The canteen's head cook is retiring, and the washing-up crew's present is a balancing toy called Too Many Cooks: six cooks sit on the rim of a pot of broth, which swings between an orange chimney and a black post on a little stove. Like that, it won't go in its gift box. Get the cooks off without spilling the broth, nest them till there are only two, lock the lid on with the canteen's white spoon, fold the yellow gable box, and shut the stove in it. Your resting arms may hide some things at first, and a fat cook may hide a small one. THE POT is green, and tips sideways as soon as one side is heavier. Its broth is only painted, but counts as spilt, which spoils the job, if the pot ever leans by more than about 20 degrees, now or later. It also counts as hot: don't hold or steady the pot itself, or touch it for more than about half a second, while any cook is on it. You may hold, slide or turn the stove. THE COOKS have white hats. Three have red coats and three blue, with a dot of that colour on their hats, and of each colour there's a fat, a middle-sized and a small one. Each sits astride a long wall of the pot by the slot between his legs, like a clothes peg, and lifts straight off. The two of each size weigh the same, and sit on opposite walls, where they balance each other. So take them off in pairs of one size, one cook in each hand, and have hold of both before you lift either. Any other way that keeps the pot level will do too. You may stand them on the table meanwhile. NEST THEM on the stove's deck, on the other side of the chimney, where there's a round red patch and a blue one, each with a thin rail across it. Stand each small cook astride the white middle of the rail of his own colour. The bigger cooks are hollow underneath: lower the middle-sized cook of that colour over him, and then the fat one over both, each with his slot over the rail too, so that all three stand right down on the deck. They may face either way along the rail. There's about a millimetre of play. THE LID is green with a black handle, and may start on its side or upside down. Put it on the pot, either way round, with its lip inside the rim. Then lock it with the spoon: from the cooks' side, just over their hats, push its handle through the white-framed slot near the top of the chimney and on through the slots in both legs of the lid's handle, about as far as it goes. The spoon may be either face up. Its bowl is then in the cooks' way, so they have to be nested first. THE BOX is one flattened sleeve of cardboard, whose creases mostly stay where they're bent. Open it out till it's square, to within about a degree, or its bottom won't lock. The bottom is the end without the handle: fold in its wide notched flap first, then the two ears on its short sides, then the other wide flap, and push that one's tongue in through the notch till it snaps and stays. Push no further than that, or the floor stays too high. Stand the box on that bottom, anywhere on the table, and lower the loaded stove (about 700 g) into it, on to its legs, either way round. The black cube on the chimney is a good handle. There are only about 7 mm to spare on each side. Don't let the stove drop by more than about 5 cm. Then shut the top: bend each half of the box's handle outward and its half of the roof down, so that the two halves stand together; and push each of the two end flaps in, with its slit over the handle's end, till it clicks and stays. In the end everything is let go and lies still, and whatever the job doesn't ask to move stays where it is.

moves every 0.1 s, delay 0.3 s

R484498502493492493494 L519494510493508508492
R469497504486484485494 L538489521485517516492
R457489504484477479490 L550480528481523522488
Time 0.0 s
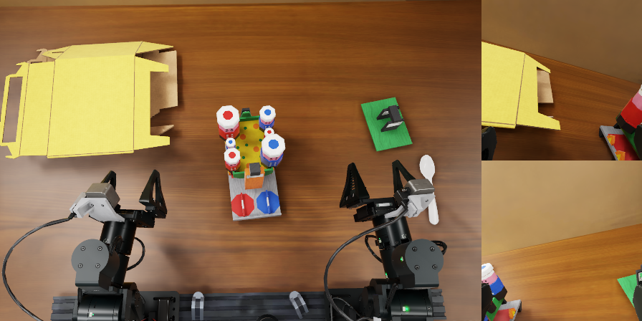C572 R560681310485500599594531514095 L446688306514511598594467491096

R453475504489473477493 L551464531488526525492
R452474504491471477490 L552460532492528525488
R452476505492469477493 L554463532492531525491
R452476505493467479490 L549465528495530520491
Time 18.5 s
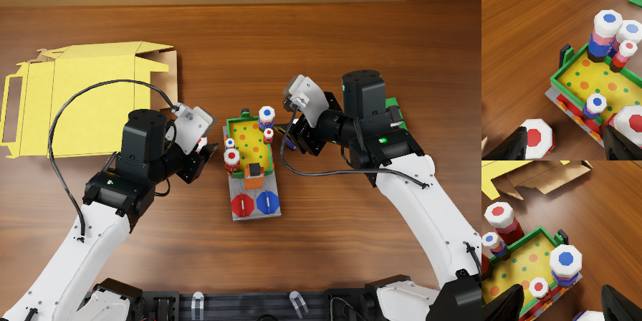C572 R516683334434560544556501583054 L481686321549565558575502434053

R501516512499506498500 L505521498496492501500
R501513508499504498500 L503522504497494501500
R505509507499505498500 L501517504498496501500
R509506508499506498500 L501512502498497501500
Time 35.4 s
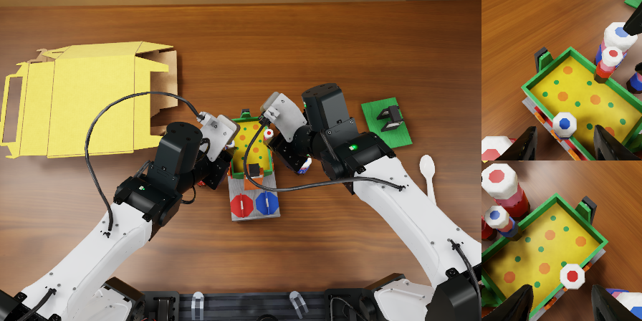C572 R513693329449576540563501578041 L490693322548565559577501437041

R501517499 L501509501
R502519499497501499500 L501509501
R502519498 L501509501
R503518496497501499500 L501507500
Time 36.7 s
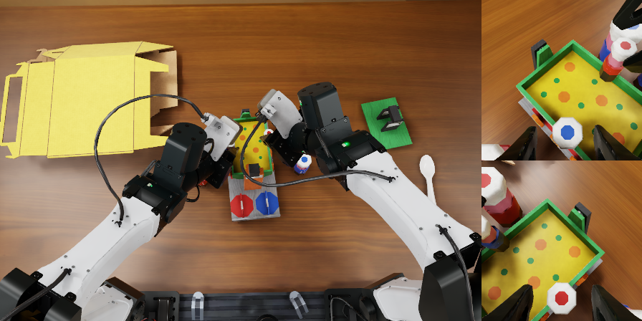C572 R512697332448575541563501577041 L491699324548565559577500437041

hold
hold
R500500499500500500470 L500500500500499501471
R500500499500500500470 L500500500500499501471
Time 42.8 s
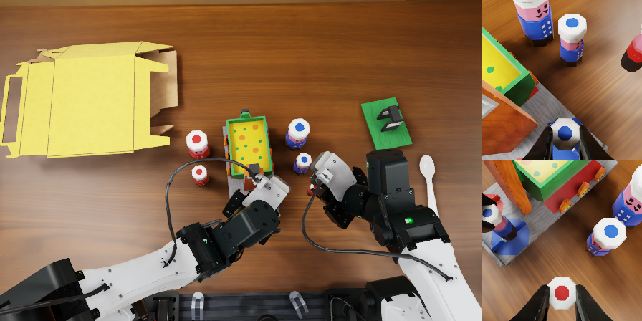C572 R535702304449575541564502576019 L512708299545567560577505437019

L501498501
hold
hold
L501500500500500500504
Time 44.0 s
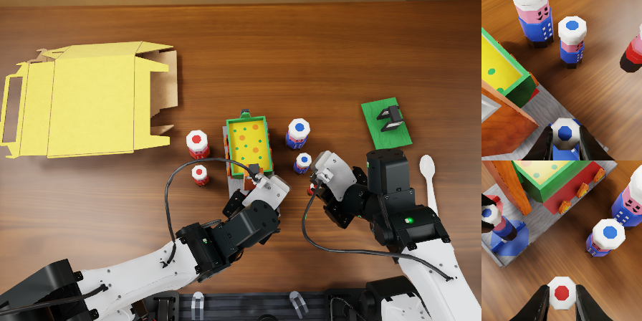C572 R535702304449575541564502576019 L512708299545566560578504437019

L499504500499500502493
L499506500
L499508500499500503490
L499510500498500503490
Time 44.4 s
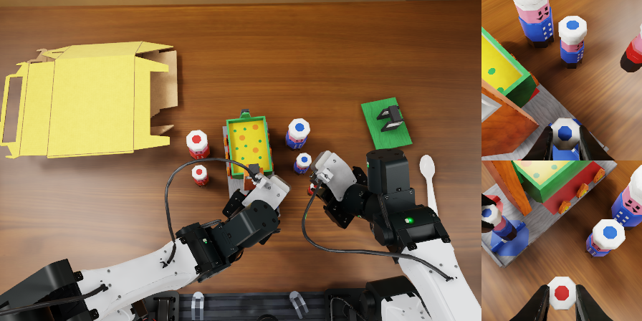C572 R535702304449575541564502576019 L512708299545566560578504437019

L499512499498500504490
L498514499498500504490
L498514499498500504504
L498512499498500503490
L499510499498500503493
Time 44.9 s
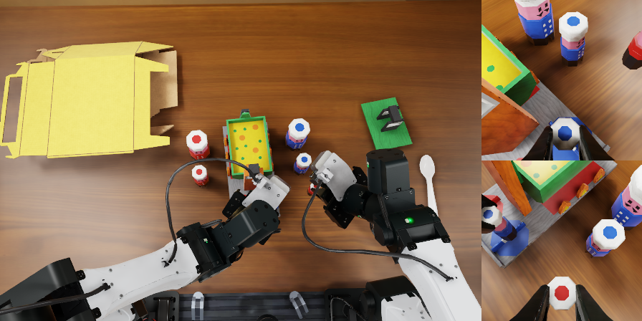C572 R535702304449575541564502576019 L511709299544567560578505437019

L499508499498500503494
L499508499498500502493
L499507500
L499508500
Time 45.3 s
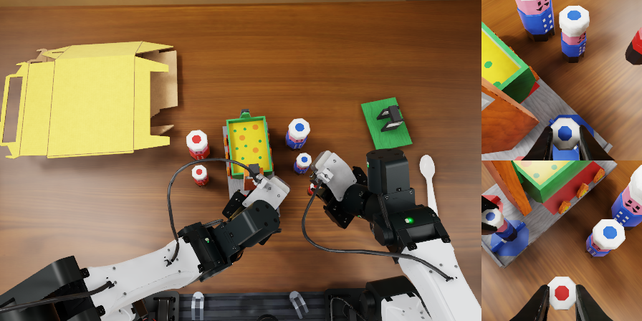C572 R535702304449575541564502576019 L511710299543568559578506437019

L500506499
L500503499
hold
hold
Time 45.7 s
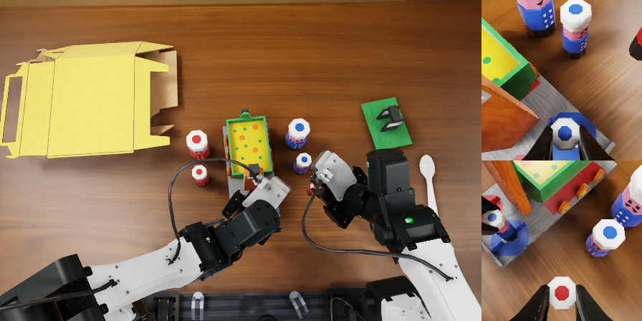C572 R535702304449575541564502576019 L511712299542569559578506437019

hold
L501500499500500500514
L501500500500500500508
hold
hold
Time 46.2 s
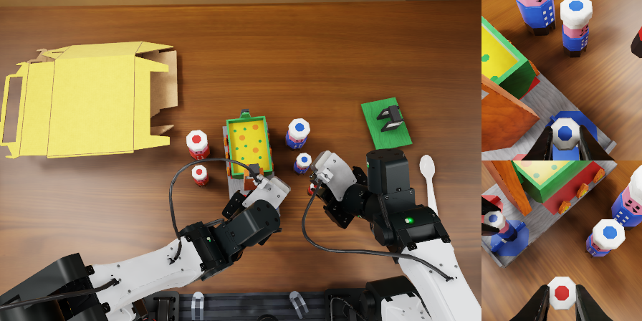C572 R535702304449575541564502576019 L511712299542569559578506437023

L504485501501500498500
L506470502502500496500
R481484495501498501490 L503457499503501494500
R462468490502497502490 L500447496504501492500
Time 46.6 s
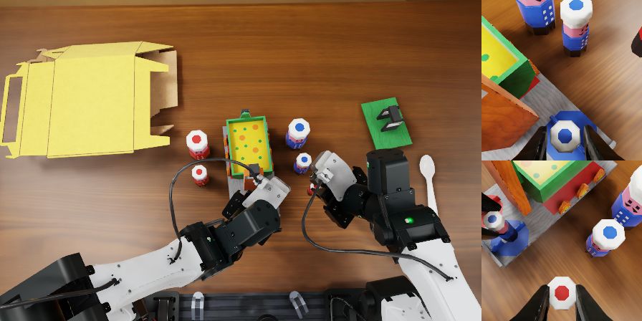C572 R535702304449575541564502576019 L510712299541571558578507437027

R453465488500499502490 L473461495503499493500
R457474490496504501490 L449478497502498494500
R461492494494508499490 L433491496502499496500
R462501498494510499490 L431501491501502498500
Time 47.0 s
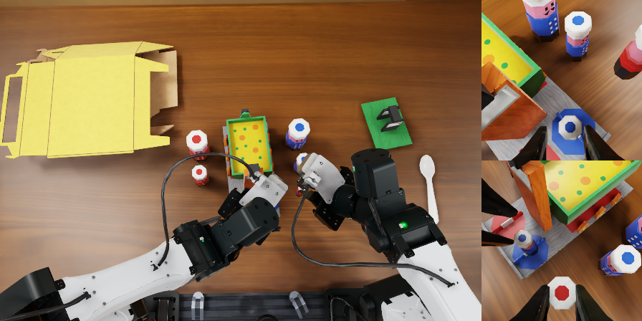C572 R523692301443572539556499583019 L508701298542569559578505438027

R461506501495510499490 L446501489501506499500
R460504503497510499490 L458501488502508499500
R466507504498510499490 L474503489501509499500
R472510505499509499490 L483506489500509500500
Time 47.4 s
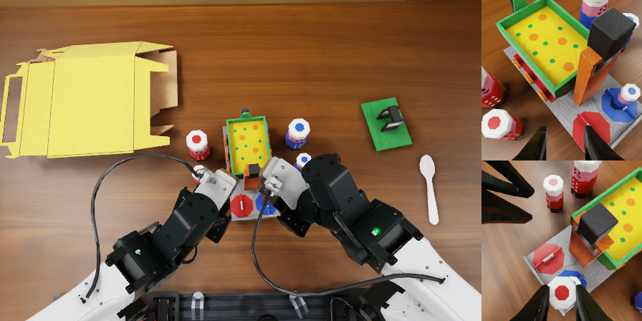C572 R509689297442573535554502584019 L486697299540566564584502445027

R489521505499509498490 L493506490500509500500
R500530504498507497490 L497508491500508501500
R508535503498506497490 L502510490499508501500
R511544499497504495490 L505513490497508502500
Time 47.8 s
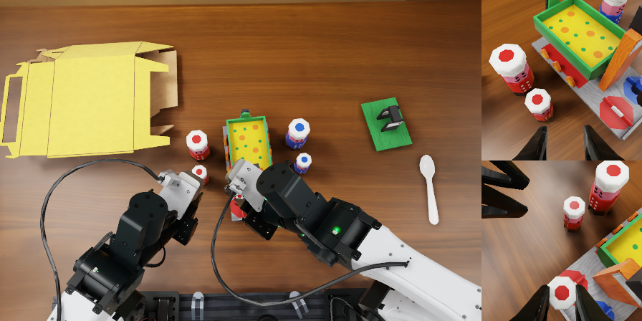C572 R495691297443573537557504582019 L474694298543563565583501444027

R511543498497504495490 L505513491497507502500
R510541499497504495490 L504512493498505502500
R511538499497504495490 L502511494498504502500
R511537499497503495490 L502510494498503501500
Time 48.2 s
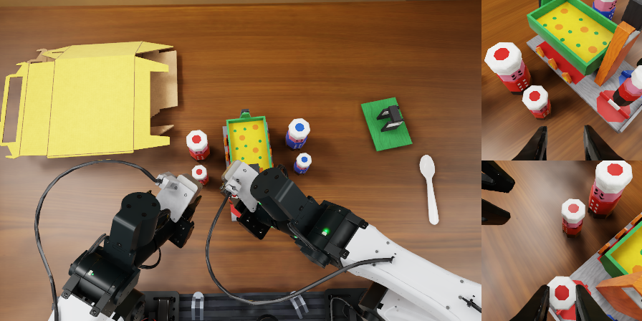C572 R495696298442571539559504581019 L474695297546563563580501440027

R511532498498503496490 L501510495498503501500
R511528498498503495490 L502510495498503501500
R513520501498504496490 L502508495499503501500
R515513505499506497490 L501505497
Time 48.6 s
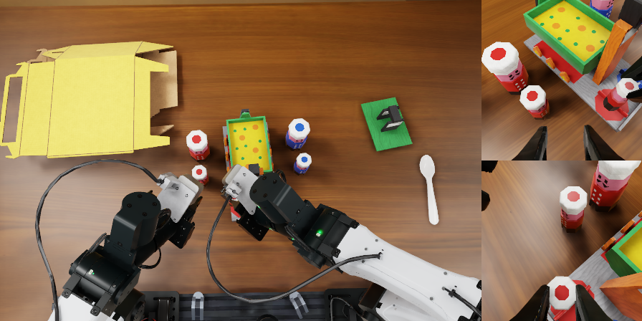C572 R494703298441571539559504581019 L474695296546563562580501439027

R514513503499505497490 L500502499
R513513502499505497490
R512513501499504497490
R512513501499504497490
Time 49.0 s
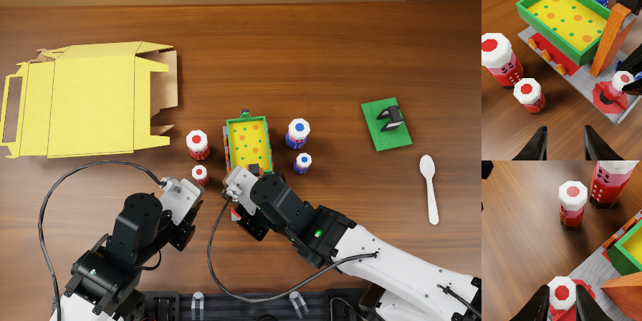C572 R495704299442571539559504580019 L475698295547565560578501438027

R512513501499504497490
R512513501499504497490
R509509501499503498490
R505504501
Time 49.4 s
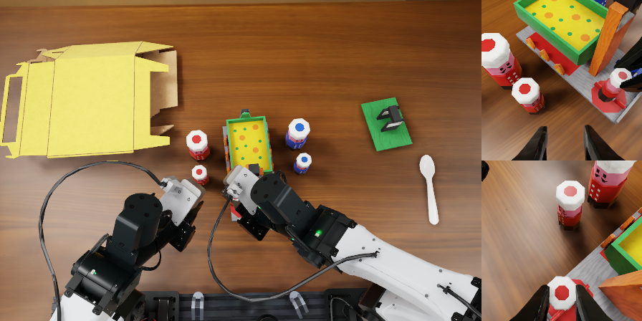C572 R495704299442571540560504580019 L475698295547565560578501437027

R502501501
R501501500
hold
hold
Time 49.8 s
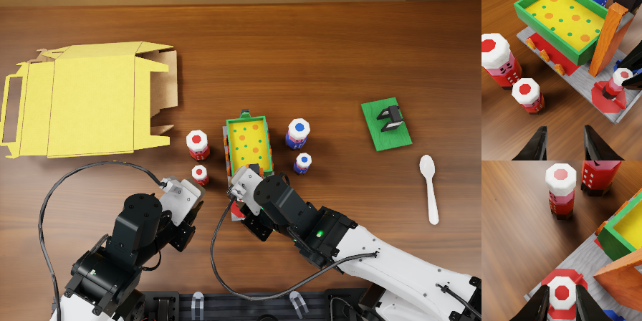C572 R498707299445573541562503578019 L475698295547565560578501437027

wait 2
R500500500
R500500501500501500490
R501502501
R501504500499501499490
R501506500
R501508500498500497490
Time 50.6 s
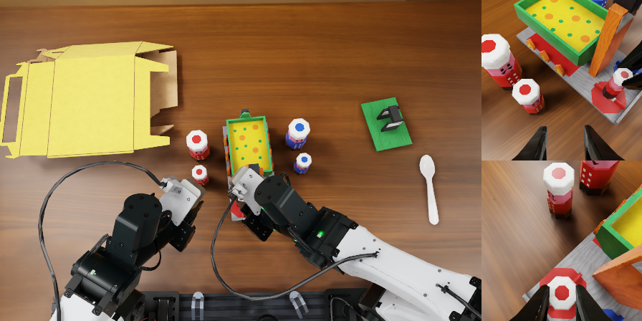C572 R498707299445573541563503578019 L475698295547564560578501437027

R502510499498500496490
R502512499497500496490
R502512499497500496490
R502513498497500496490
R501511499498500496490
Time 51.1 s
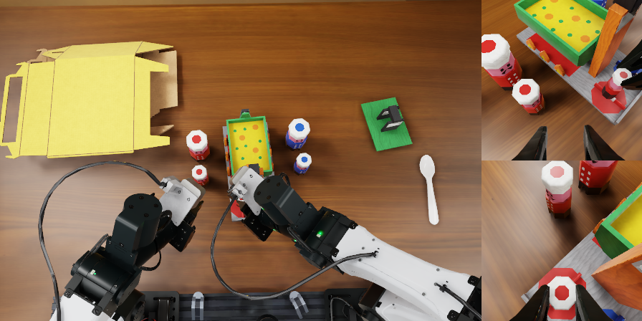C572 R498708299446573541563503578019 L475698295547564560578501437027

R501509499498500497490
R501507499498500497490
R501506499
R500506499
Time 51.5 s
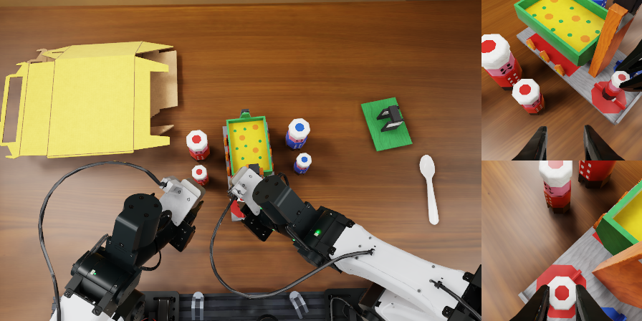C572 R498710299447575540563503577019 L475698295547564560578501437027

R500506499
R500503499
hold
hold
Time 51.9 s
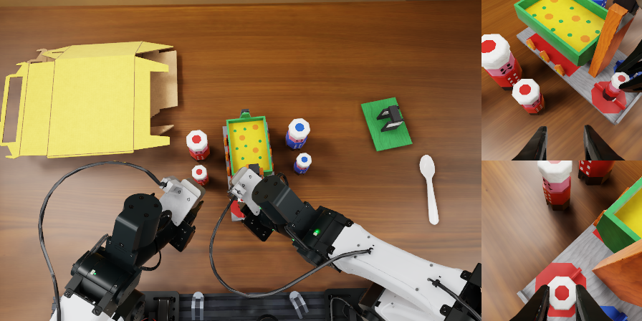C572 R499711299448576539563503577019 L475698295547564560578501437027

hold
R499499500500500500514 L496510519498500501521
R499499500500500500508 L492521539496500502521
L493531536494501503514
R498497502 L499530522495505502500
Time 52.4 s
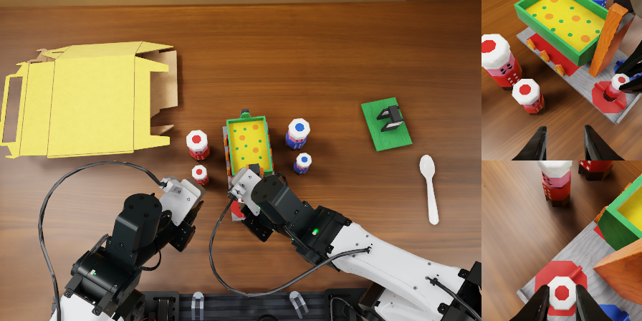C572 R499711299449577539563503577021 L475697297548563562579501438037

R495482504503500504500 L504519512499505500500
R493468505504500505500 L504518507499504500500
R497460502504500505500 L503517502497503501500
R501456500504500506500 L501513501497502501500
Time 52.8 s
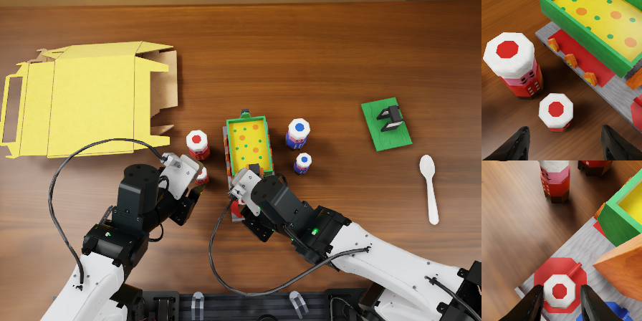C572 R499712299450577539564503577027 L473706309545567559579500439051

R523466501505501506509 L500505501500501500500
R542475504507502507509 L500499500
R554482507509500508516
R557493502509496506512
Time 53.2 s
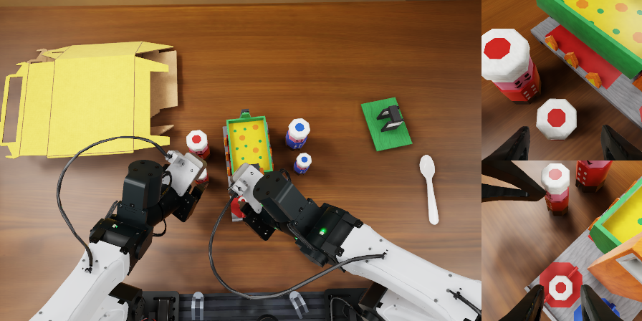C572 R501701299448575542565503576030 L474709310546567558578500438051

R548505506506492504510
R540513511504489503505
R530518522503487501500
R522516531504486501500
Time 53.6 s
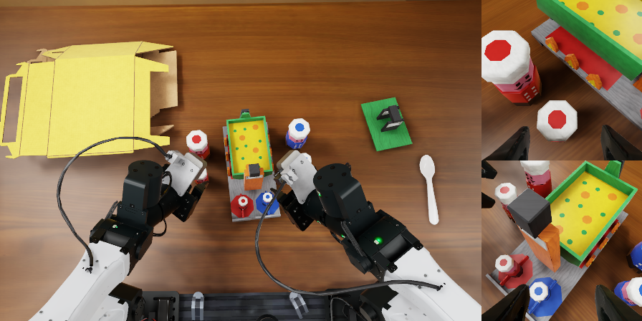C572 R522693306447564556573500568048 L474710310546567558578500438051

R510524522501486501500
R502524512501488502500
R495515506503490503500
R494516501502492502500 L500498501
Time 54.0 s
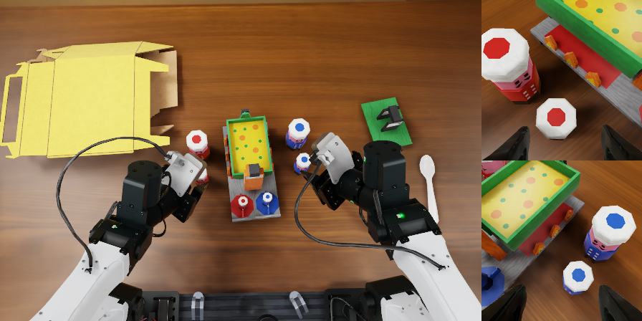C572 R535702317447566553572502570050 L473709309546567558578500438051

R494516497500494502500 L500498501
R496515494499495501500 L500498502
R494512490498494501500 L501498502
R491509488499493502500 L501498502
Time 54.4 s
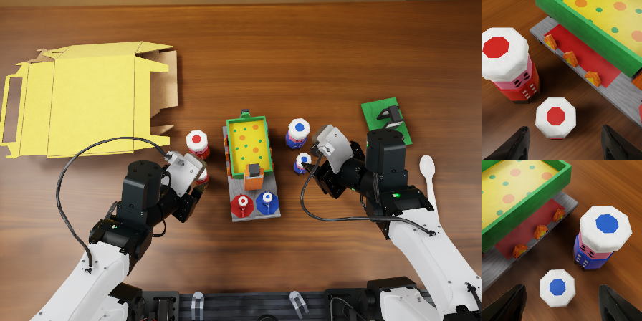C572 R534704322444563553568499573050 L473710309546567558578500437051

R491507488499494502500 L501498502
R493507489499495502500 L501498502
R494507489499495502500 L501498502
R494507489499495502500 L501498502
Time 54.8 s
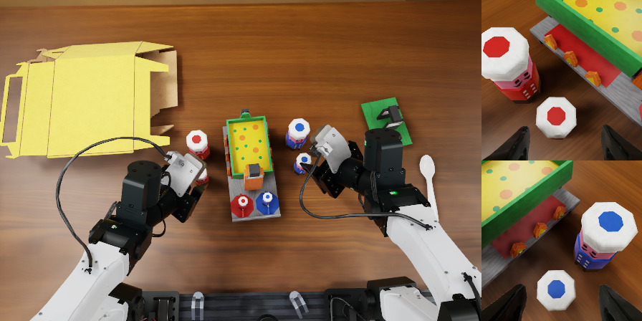C572 R534706322443564552567499574050 L473710309546567558578500438051

R494507489499495502500 L501498502
R494507489499495501500 L500498501
R495505491499496501500 L500499501
R496502495500497501500
R498500497
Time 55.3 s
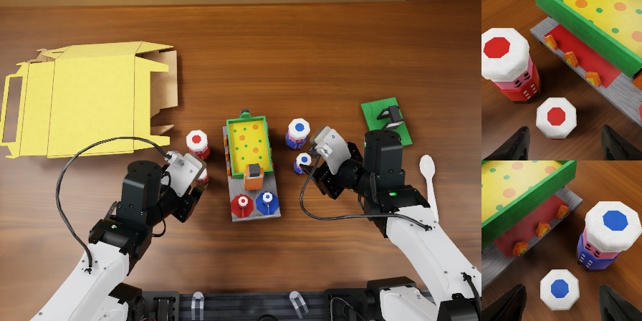C572 R533707321442564551566500575050 L473709310546567558578500438051

hold
hold
hold
hold
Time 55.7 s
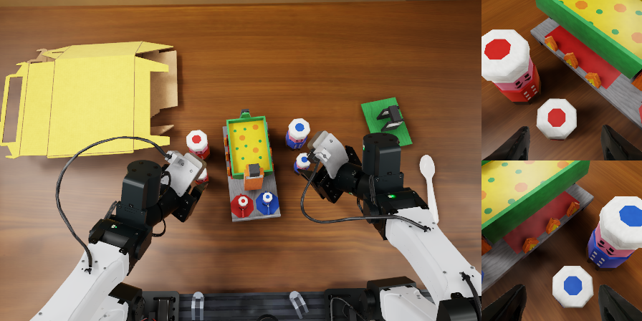C572 R532708319440563549564501577050 L473709310546567558578500438051

R500503502 L501503503501500500500
R500507504 L502507505
R500510505 L501511504
R500513503 L500514501499501500500
R500511503 L500513500
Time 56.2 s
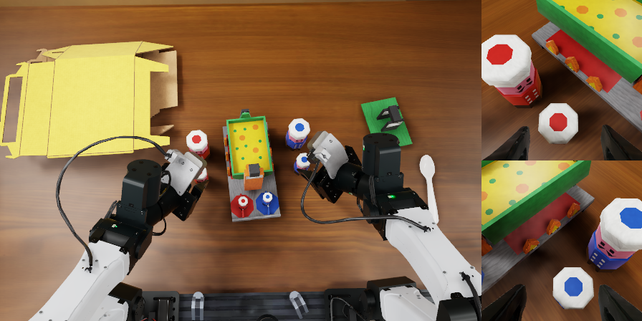C572 R532708320440562550564500577050 L474709311547566559578501438051

R501510503 L499515498
R501510503498499500500 L499518496497500501500
R501511503 L498518496497500501500
R501508503 L497517493496500501500
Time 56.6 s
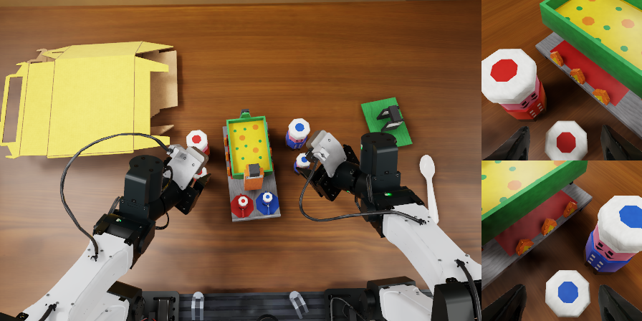C572 R532710321440562550564500577050 L475709314548564561578501437051

R501504502 L497516491496500502500
R501502502 L497514491497500501500
R502501502 L497514491497500501500
R502502502 L496515490496500502500
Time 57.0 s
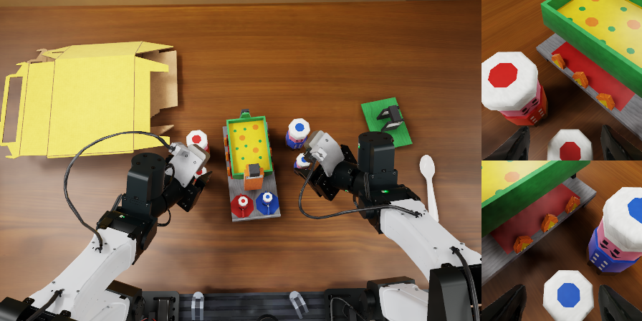C572 R531713322439563548562501578050 L475711316548563561578502437051

R502501502 L496516488495500502500
R502501502 L497512491496500501500
R501500502 L498508494
L498504497
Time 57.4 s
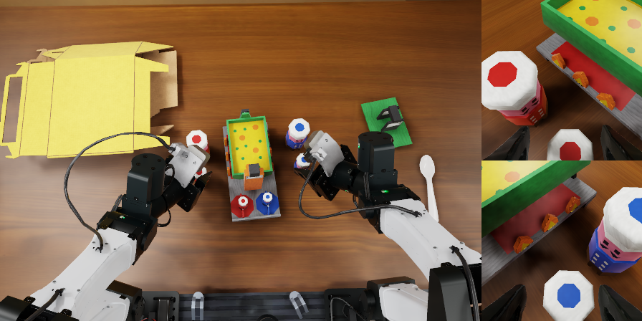C572 R531713322439563548562502578050 L475712315548564561578501437051

R501499502 L499502498
R501498502
R501498502
R501498502
